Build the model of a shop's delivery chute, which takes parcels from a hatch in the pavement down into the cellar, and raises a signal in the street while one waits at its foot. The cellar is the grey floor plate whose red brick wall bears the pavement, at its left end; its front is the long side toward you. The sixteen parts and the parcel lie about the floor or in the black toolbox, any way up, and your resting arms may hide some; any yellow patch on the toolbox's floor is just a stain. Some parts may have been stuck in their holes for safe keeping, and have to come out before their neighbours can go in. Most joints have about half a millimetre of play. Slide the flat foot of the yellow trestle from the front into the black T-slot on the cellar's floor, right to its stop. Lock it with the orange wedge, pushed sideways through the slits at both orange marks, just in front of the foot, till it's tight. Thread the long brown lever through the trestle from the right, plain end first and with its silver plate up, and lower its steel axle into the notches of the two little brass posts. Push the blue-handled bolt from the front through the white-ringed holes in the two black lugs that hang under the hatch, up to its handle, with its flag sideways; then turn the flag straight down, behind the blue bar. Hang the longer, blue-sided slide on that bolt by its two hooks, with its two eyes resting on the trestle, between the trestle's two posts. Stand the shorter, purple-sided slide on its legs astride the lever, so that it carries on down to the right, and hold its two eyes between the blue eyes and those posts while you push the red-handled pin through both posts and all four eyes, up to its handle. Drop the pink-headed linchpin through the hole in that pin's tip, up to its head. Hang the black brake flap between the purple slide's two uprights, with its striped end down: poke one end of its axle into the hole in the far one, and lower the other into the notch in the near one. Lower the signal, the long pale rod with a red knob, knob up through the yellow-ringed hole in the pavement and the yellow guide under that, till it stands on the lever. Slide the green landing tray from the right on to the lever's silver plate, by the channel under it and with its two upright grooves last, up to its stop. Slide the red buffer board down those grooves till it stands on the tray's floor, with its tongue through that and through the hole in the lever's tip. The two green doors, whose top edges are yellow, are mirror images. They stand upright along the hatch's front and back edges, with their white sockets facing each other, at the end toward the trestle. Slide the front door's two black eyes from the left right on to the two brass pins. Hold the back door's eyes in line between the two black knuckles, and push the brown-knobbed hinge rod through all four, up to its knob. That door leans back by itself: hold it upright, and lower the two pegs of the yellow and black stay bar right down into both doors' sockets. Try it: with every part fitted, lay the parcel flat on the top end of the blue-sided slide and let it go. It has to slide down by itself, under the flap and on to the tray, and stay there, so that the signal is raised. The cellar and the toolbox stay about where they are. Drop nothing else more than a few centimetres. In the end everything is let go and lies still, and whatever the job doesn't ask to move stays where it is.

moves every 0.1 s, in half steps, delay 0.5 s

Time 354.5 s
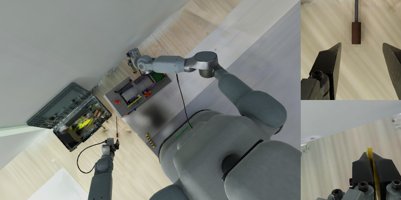C587 R460798341457584532581521554004e573695302 L436801193499595532600498507037e450651124

hold
hold
hold
hold
hold
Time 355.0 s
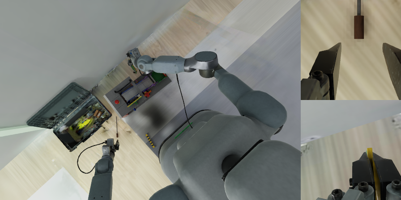C587 R460798341457584532581521554004e573695302 L436802191499595531600499507037e450652125

hold
L501510504
L500518506499500503500
L498540513
L499552515
L499540509
L494532502
L494532506
L496532508
L495526504
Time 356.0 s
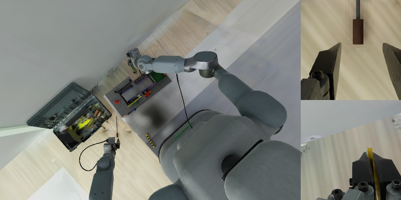C587 R460798341457584532581521554004e573695302 L437810194499595531600499506037e448657130

L494522502
L495516504e505518502
L495514504e504516501
L498512505
L498512505
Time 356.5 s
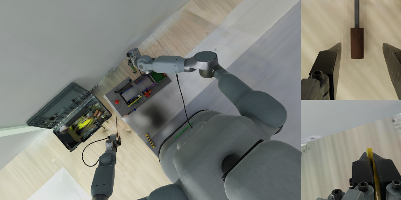C587 R460798341457584532581521554004e573695302 L436817196498595531600500506037e447662135

L496510506503498501500
L496508506
L497506503
L497502503
L496500501
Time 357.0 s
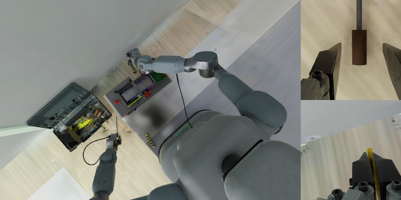C587 R460798341457584532581521554004e573695302 L436820196498595531600500506037e448666136

hold
hold
hold
L498500501500500500464
L498500501500500500464
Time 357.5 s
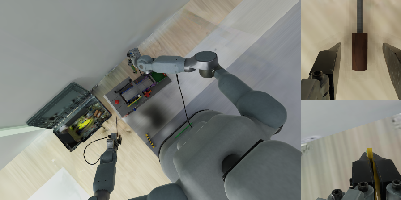C587 R460798341457584532581521554004e573695302 L436822197498595532600500507037e448667137

L500500500500500500475
L501500502500500500489
L501500502500500500489
L501500502500500500489
hold
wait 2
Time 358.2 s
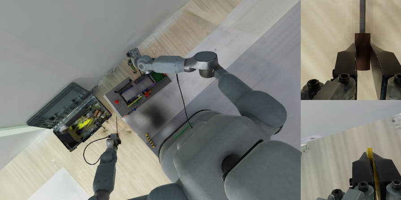C587 R460798341457584532581521554004e574695303 L436822197497595532600500507013e448667136

hold
R501494496500498500496 L500494500
R502488493502494499496 L500490500
R504472488504486501496 L500474500
R503458486507480502496 L498462501
R501440478508472504496 L500442500507500502490
R499428468508466504496 L503430497513502502490
R500418466510464505496 L509420488520502503490
R500416464511462507496 L514414486525502504490
R501416461510462505496 L520414478530500506490
R504416464510462505496 L525418474536502504490
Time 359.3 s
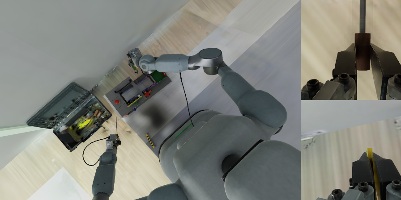C587 R461791338452583529573520565004e581692307 L436814197497594533600501507013e449661132

R502414465510462505496 L524426485533502497490
R505416466510462505496 L515430499528500494490
R502416465510462505496 L504434535525500487490
R506416468510462505496 L500440553522502477490
R503426473510468505496 L485448569518502479490
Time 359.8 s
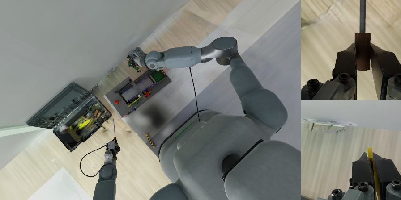C587 R462769329440578517544515589004e593681317 L439791193494581558600503506013e454648118

R503438480510474503496 L480458569514502480490
R504446475508474504496e507444519 L487464569511504479490
R499452475507474502496e498442518 L483464566511502479490
R496458478509476501496 L481464566511502479490
R494462472506476500496 L483466566509502478490e492532518
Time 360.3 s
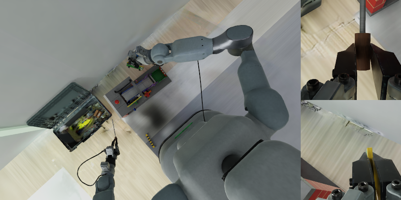C587 R464752322434575504516509598004e600670323 L441778201505570571599487505013e456644115

R498478482504484499496 L485478541504502488490e496524508
R489486481504486499496e477460506 L486478539507500489490
R483490466506480498496e464456507 L492476550508502480490
R479484461508474497496 L488466568511502477490
R488490483504486499496 L483476542507500489490
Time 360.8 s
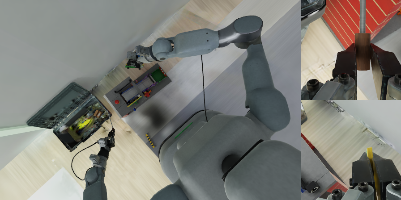C587 R464741314433574493493504600004e600659326 L439769219522560577594466500013e453649119

R482498479503486497496 L484480538507500489490
R476506462504480494496e445472496 L489474551508502480490
R465504449504476494496e430466494 L485464569511502477490
R479502476503486497496 L483476540507500489490
R480504480505488496496 L484480538507500489490
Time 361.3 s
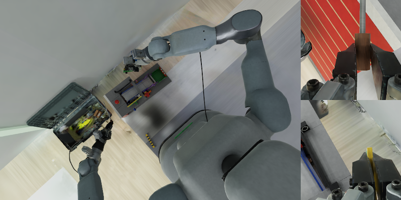C587 R460737306436575484478501597004e593652327 L437763231530551580588453497013e451656125

R473508465504480494496 L489472551508502480490
R463504445504474494496e425474480 L487464569511502477490
R475502479504488499496e453474487 L485478540507500489490e499530526
R480506486503490497496 L484482538505500490490e501532527
R479514478504486494496 L487474547508502482490
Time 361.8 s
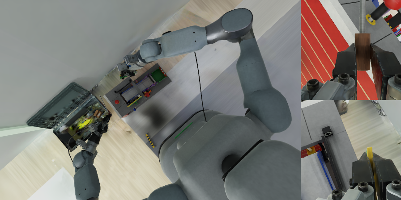C587 R455739297442578477463500593004e582647326 L436757242539541583579439493013e448662133

R473508465505482496496 L489470557510502481490
R481504483504490499496 L484482533505500490490
R487508494502494499496 L485486524504498492490
R488512491502492499496 L491484527505500490490
R489512487501492497496e472494487 L495484527505502490490
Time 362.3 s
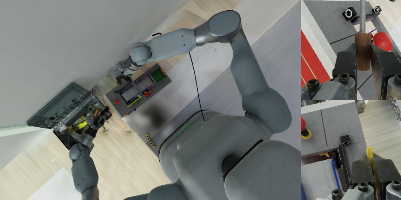C587 R449741286450581469448501585004e570644322 L435750256547527584567427486013e447669142

R492512490e477494489 L491486522504500492490
R492506496502498499496 L489490517
R494502502 L493494509
R494504502 L495492508501500497490
R494508502502498499496 L496492508503500497490
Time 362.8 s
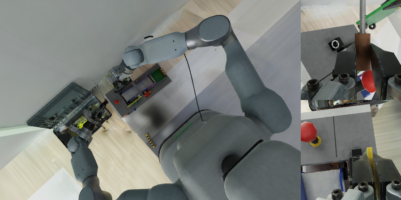C587 R446743280455582465440501580004e562643319 L434746264550519585559421482013e446674151

R496512499 L498490511503500497490
R497512499 L495492510
R500512500 L496494506
R498510501 L497494503
R499508503 L498496501
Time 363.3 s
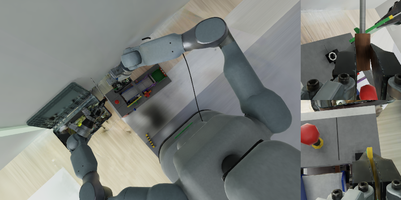C587 R445745280456583465439501579004e559643318 L433745267550516585557420482013e446676154

R499504503 L498496501e504508501
R499502503 L498496501
R499502503
R499502503
hold
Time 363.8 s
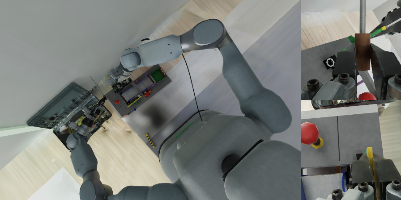C587 R445747279456583465439501579004e558644317 L433745268550515585556419481013e446677155

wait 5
R500502500
R501504502502498499496
R501508502
R500510500
R503510501
R504508501
R505504502
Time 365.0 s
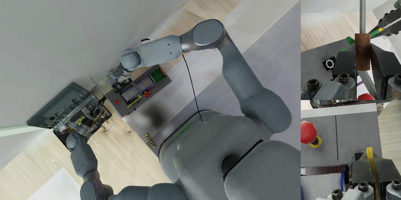C587 R445747280456583466439500579004e558644317 L432744268550515585556419481013e447677155

R506502504
R505502502501500497496
R502504499503500497496
R499504496504500494496
R499504496504500494496
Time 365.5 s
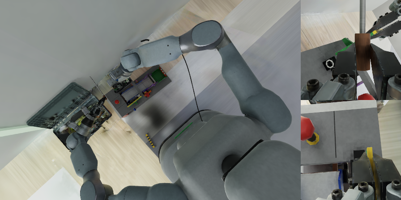C587 R445749280456583466438500579004e557645316 L432744268550515585556419481013e447677155

R499504496
R499506496502500495496
R501506496
R500506494
R501506496
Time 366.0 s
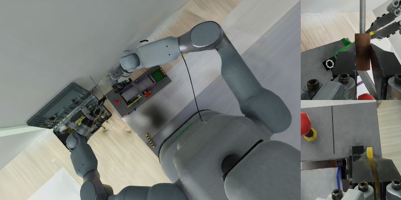C587 R445751280459586469438499579004e556645316 L432744268550515585556419481013e447677155

R502506495
R503502497
hold
hold
hold
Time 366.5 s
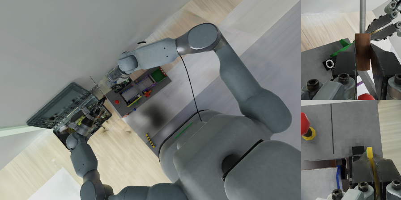C587 R445752280460587470438499579004e554645314 L432744268550515585556419481013e447677155

hold
hold
hold
L497500499501502502490
L497498497499504504490
L490496495498508511490
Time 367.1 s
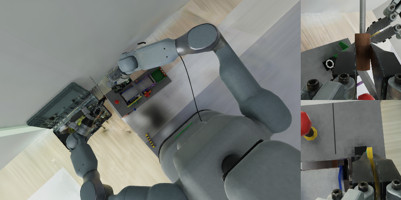C587 R445753279461587469438500579004e554645314 L432744268550515585556419481013e446677155

L487494492497512516490
L477492489497516522490
L477492489495520527490
L473488489494520532490
L473486489496522531490
L474486486496524531490
L472488487494522532490
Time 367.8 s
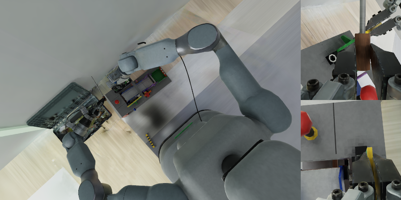C587 R445752279461587469438500579004e554645314 L431744266557523579562425477013e445674158

L473488489494522532490
L476488487496522531490
L476496487496522531490
L476502487494524532490
L476512487494524532490
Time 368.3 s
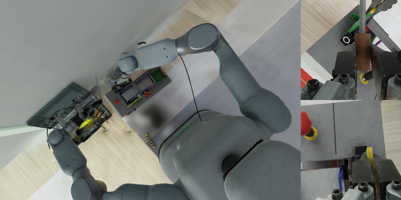C587 R445752279461587469438500579004e554645314 L426742262563543565575443466013e441667164

L478518491496524531490
L478530487494522532490
L480534486494522532490
L481534488496524531490
L481536488496524529490
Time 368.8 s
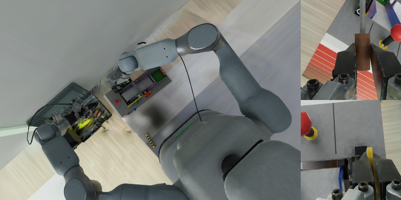C587 R445752279461587469438500579004e554645314 L420743258560564549579463451013e439660167

L481536488494524530490
L481534488494522530490
L492520495498514518490
L494516496499512515490
L488522490496514518490e497480503
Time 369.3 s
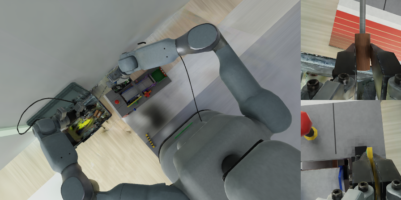C587 R445752279461587469438500579004e554645314 L414753253547581534575483436013e438656169

L494518494497512516490e498480505
L497516499497512514490
L502514499498510511490
L503508503499506509490
L506504504499504504490
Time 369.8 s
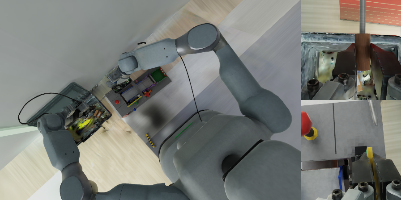C587 R445752279461587469438500579004e554645314 L411760251535590525567495426013e438653170

L506502506
L505502507499502503490
L505502507
L505500507
L501498504
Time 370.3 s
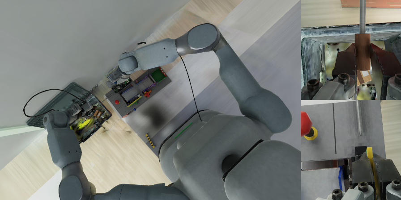C587 R445752279461587469438500579004e554645314 L412763251528594521562499421013e437651171

hold
hold
hold
hold
L499500503502500499490
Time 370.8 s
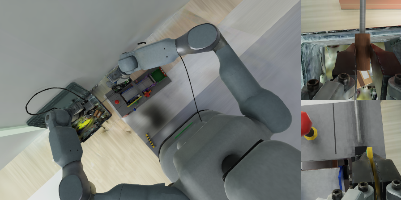C587 R445752279461587469438500579004e554645314 L413763252528594520561499421013e437651171

hold
L506500504504500499490
L511500507
L513500508
L514500510
L515500512
L516500514
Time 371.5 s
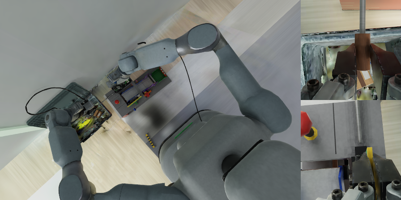C587 R445752279461587469438500579004e554645314 L413763253528594521561500421013e437650171

L516498515
L518498515
L518498515
L518498515
L512498510
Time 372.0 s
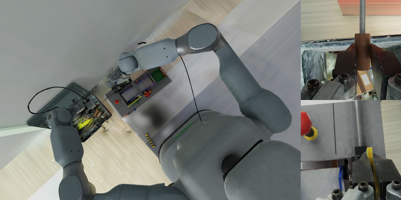C587 R445752279461587469438500579004e554645314 L416763255528594522561500421013e437650171

L510498509
L512498510
L515498512
L512498509
L509498507
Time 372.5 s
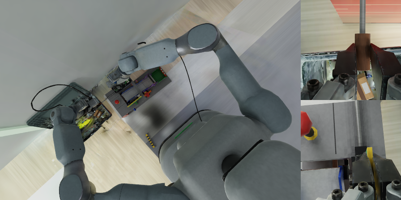C587 R445752279461587469438500579004e554645314 L419763257528593522561500421013e437650171

L509498507
L506498506
L504498505
L503498503
L503498503
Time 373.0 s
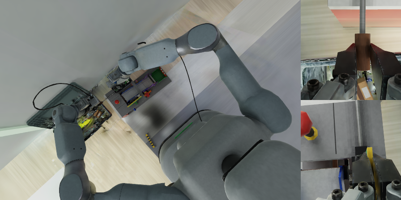C587 R445752279461587469438500579004e554645314 L421763259528594522561500421013e437650172

L503498503
L503498503
L503498501
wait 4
L506498504
L509500507
L518500515
L527500522
L532500525
L532500525
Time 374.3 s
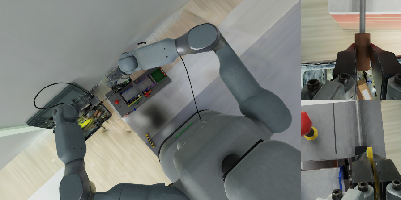C587 R445752279461587469438500579004e554645314 L422763259528593522561500421013e437650172

L532500523
L530500523
L518500515
L515500512
L515500512
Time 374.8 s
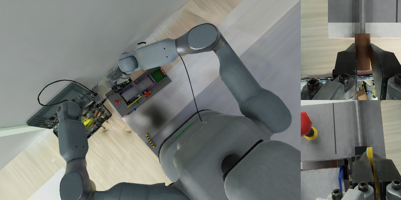C587 R445752279461587469438500579004e554645314 L428763264528593522561500421013e437650174

L515500512
L512500510e501512504
L512500509e501512502
L512500509
L514500510
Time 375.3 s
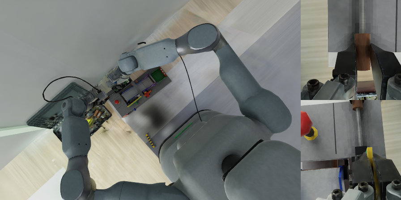C587 R445752279461587469438500579004e554645314 L432763268528593522561500421013e438651175

L517500511
L517500513
L517498513
L517498513
L515498512
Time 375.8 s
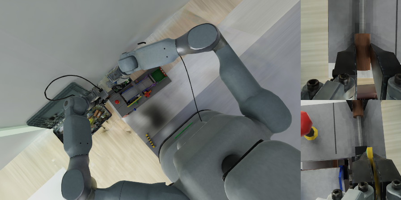C587 R445752279461587469438500579004e554645314 L434763269528594522561500421013e438652176

L512498509
L508498505
L508498505
L506498506
L506498506
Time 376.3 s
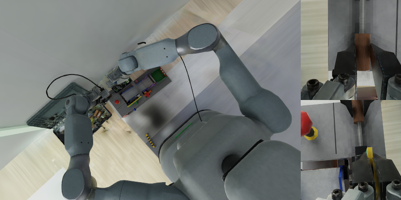C587 R445752279461587469438500579004e554645314 L435763270528594522561500421013e438652176

L506498504
L506498504
L506498504
L506498504
L506498504
L506498504
L506498504
L505498502
L503498503
L503498503
L503498501
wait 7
L505498502
L506498504
L509498507
L514498510
L518498515
L520498514
L518498515
L517498513
L515498512
L512498510
